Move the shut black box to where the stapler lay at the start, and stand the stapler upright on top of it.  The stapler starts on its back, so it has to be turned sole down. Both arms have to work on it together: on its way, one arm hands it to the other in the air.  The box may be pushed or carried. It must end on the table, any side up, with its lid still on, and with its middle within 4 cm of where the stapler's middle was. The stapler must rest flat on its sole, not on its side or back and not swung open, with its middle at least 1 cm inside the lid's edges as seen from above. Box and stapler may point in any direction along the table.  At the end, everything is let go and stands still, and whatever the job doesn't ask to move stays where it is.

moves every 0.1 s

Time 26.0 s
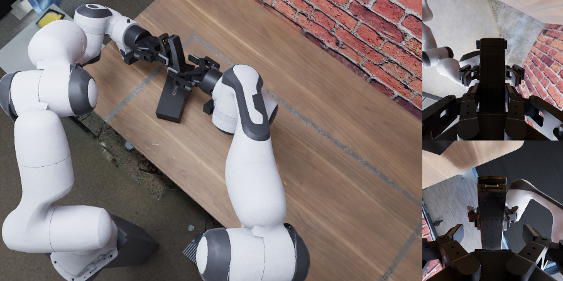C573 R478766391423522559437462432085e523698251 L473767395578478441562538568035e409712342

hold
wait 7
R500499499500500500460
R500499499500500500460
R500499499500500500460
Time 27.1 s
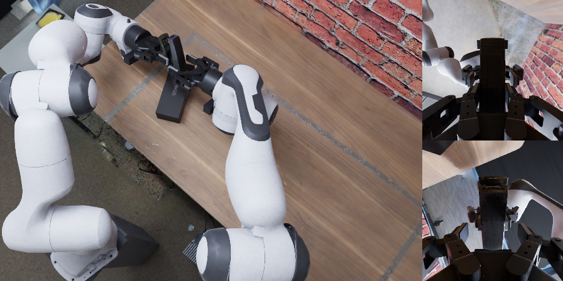C573 R478766391423522559437462432067e523698251 L473767395578478441563538568035e409712342

R500499499500500500460
R500499499500500500460
R500499499500500500460
R500499499500500500460
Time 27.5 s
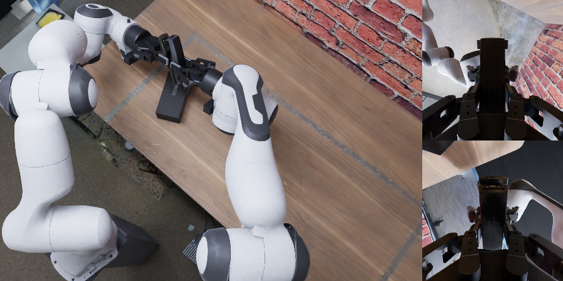C573 R478766391423522559437462432032e523698251 L473767395578478441563538568035e409712342

R500499499500500500467
R500499499500500500469
R500499499500500500469
R500499499500500500469
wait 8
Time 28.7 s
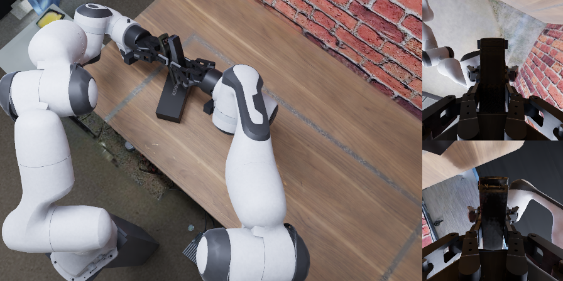C573 R478766391423522559437462432031e523698251 L473767395578478441563538568035e409712342

L500500500500500501540
L500500500500500501540
L500500500500500501540
L499500500500500501540
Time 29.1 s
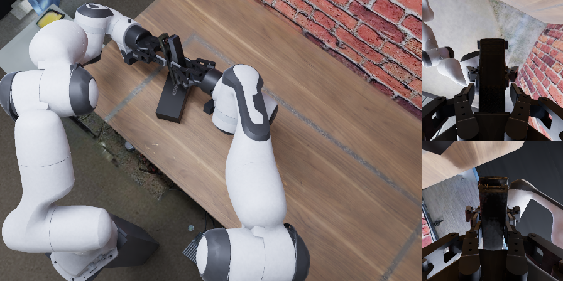C573 R478765391423522559437462432031e523698250 L473767395577478441563538568057e409712342

L499500501500500501533
L498500501500500501524
L499500500500500500515
L499500500500500500506
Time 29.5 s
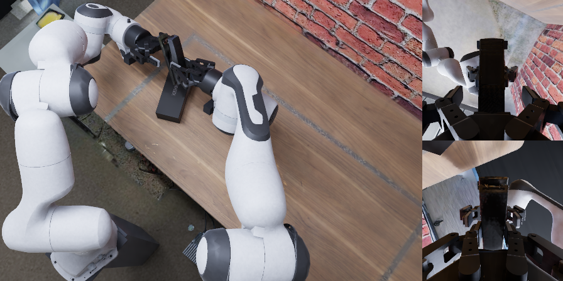C573 R478765391423522559437462432031e523698250 L473767395578478441563538568085e409712342

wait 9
L488503509
L476506518
L466509526
L471510523
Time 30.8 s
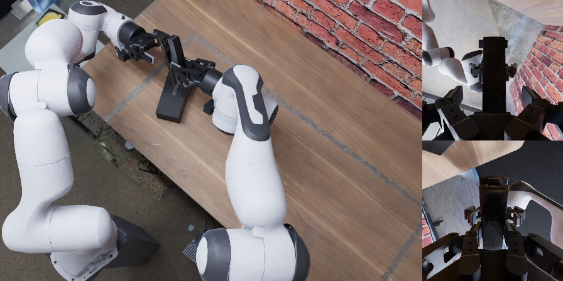C573 R478765391423522559437462432031e522697250 L467766399578479441562539568085e407713343

R503503498497503498490 L467509520501501502500
R507505496494507495490 L464506517503501504500
R510508494491510493490 L460501516505501506500
R506510495490512491490 L457493510507501509500
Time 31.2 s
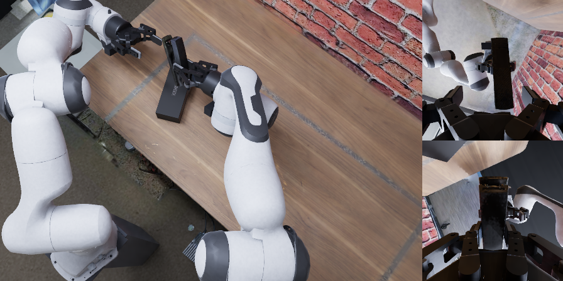C573 R480767390427528562432460438031e521696249 L456767403579485441560540570085e402716344

R501513496489513490490 L457486504509501512500
R497514498489512490490 L461483498509501513500
R494516499488513489490 L463477494510500514500
R494517500488513489490 L464475491512500514500
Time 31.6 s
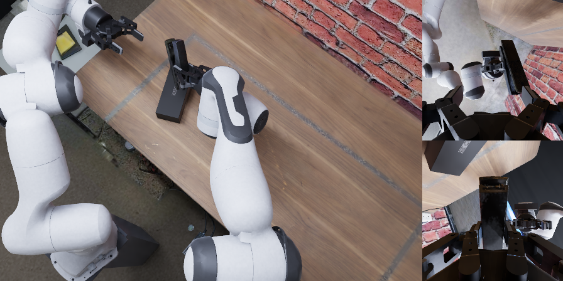C573 R480771390438541567422460452031e516693248 L443762403579501439555542572085e399711341

R495517501489512489490 L468476489511499513500
R494519502488513488490 L479485490508499508500
R495522503486515487490 L491494492505499503500
R494524504485516485490 L501502494503499499500
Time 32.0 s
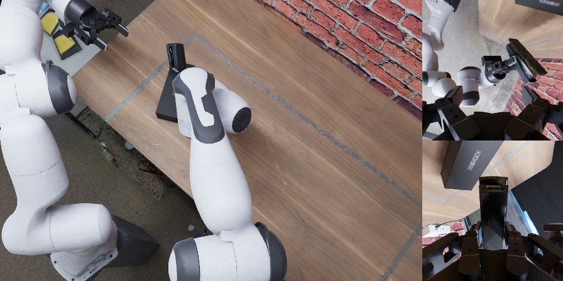C573 R478776390452556567413463468031e509692248 L435755402578514439551542575085e399703337

R492524504485517485490 L505508496502499498500
R490524505486518485490 L505509497
R490525506486518485490 L505508498
R491526507486518485490 L505505499
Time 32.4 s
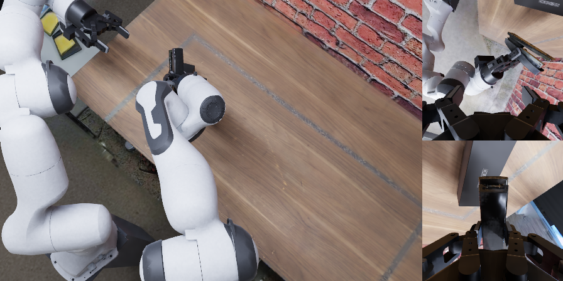C573 R476783389471573562405471490031e495694249 L436757401579513440551541576085e399703337

R491527508487518484490 L504502499
R490529508486517484490 L502499500
R488528511486517484490 L501497500
R487530514487516484490 L500497500
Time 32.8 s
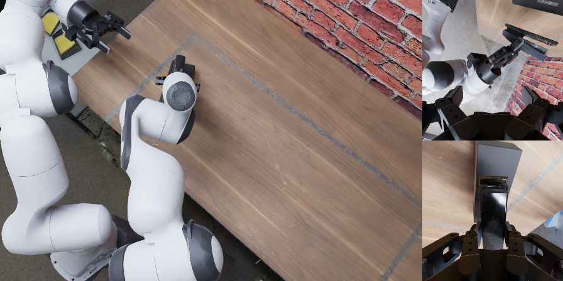C573 R475790387492586551402484513031e480698248 L437758401579514440551540576085e399702337

R486531517488515484490
R487525518493510486490
R489525518496505489490
R490523516499501492490
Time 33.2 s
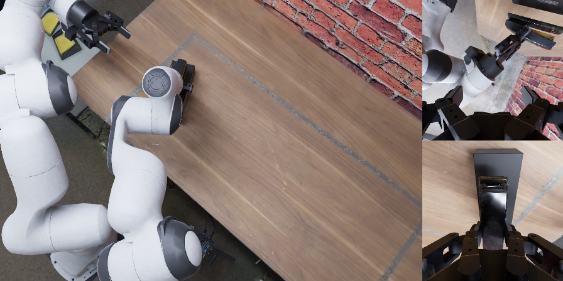C573 R474796388506591542404494526031e471707250 L437757401579514440551540576085e400702336

R492522514500500493490
R493519512500499494490e486529508
R491517511500498494490e486527506
R489515510500498495490
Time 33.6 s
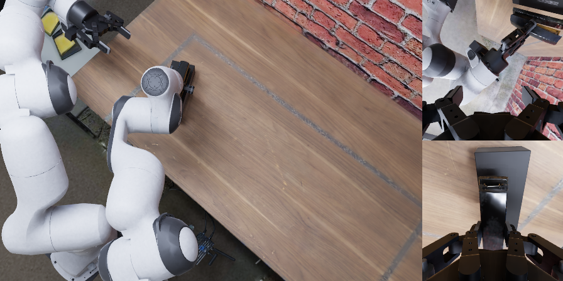C573 R475801389509591540404497529031e470711252 L437757401579514440551540576085e400702336

R486515509501497495490
R486515508501497496490
R486514508501498496490
R487511508501498497490
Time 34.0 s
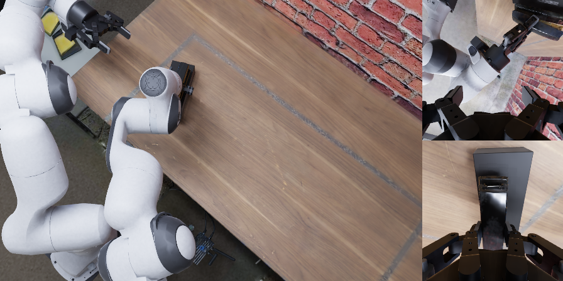C573 R475804389510591539404498529031e469713253 L437757401579514440551540576085e400702336

R487508508501497497490
R487506508501497497490
R487505508501497497490e490516502
R488505507501497497490
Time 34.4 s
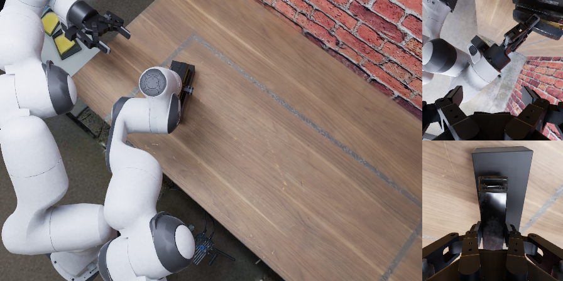C573 R475804390511591539405498530031e468715253 L437757401579514440551540576085e400702336

R488506507501497497490
R488506506501496497490
R492505504501497498490
R498503503
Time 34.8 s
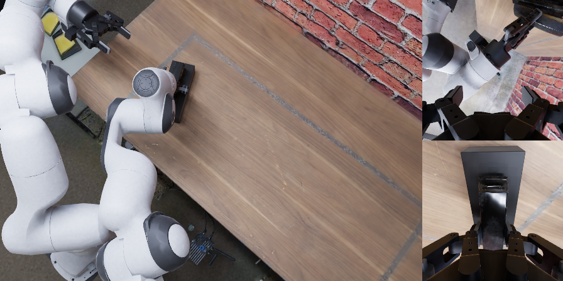C573 R471806391512591540404500528031e466718253 L437757401579514440551540576085e400702336

R502500502
R504498501
R503497500
R501498499
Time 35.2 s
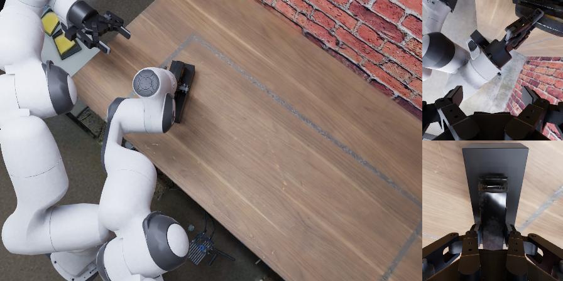C573 R472806392512590541404501527031e466719253 L437757401579514440551540576085e400702336

hold
hold
hold
hold
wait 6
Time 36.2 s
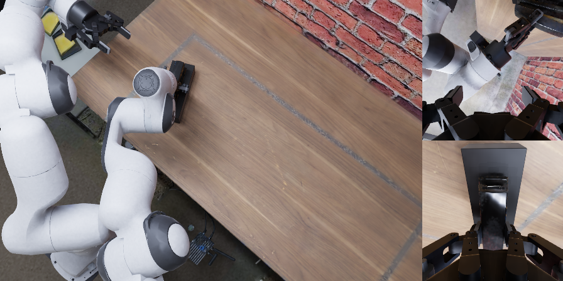C573 R471806392512591541404500527031e466718253 L437757401579514440551540576085e399702336

hold
hold
hold
hold
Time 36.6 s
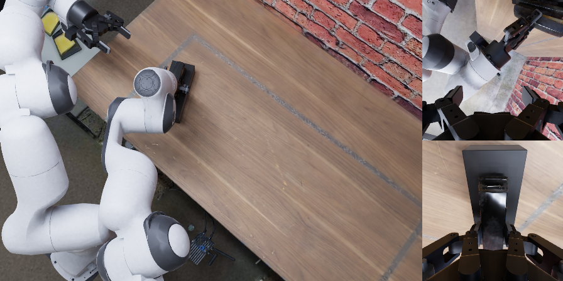C573 R472806391511591540404500527031e466718253 L437758401579514440551540576085e399702336

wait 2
R500503501
R500506501
R500506501
R501507501
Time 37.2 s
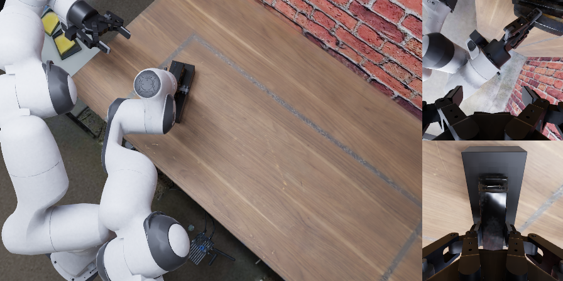C573 R471807391511591540404500527031e466718253 L437758401579514440551540576085e399702336

R501509502
R501510503
R501512503
R502513504e494516503
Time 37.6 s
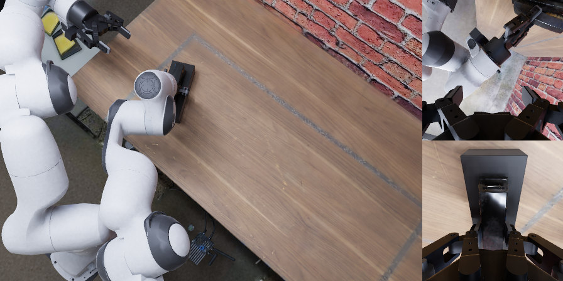C573 R471808390511591540404499527031e466718253 L437758401579514440551540576085e399702336

R502514505e494517503
R502511505
R502509505
R502509505500500497490
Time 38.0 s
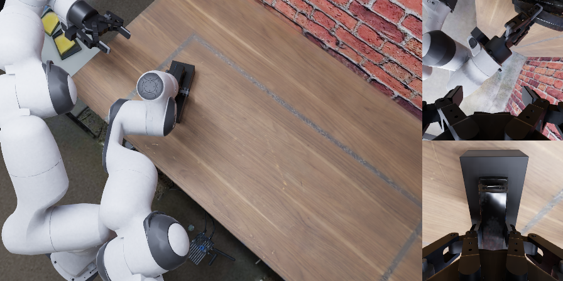C573 R471809390509591540404498527031e466719253 L437758401579514440551540576085e399702336

R502509505500500497490
R502509505500500497490
R500500500500500500490
R500500500
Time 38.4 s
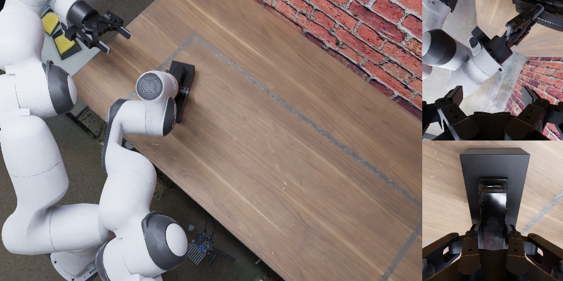C573 R471809391510591541404499527031e465719253 L437757401579514440551540576085e399702336

hold
hold
hold
R500500499500500500540
